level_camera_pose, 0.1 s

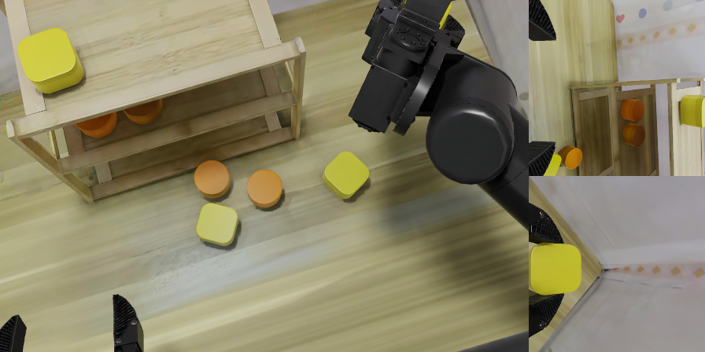R 200 767 381, 33 70 63, 89 -1 -46, 54. L -222 763 23, -16 58 80, 98 -1 20, 105. Camera 979, 0 98 22, 100 0 0
R550692345533570563589499454054 L445691256484558580598499520105

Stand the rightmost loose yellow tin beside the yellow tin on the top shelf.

R547678339523570567595500468013
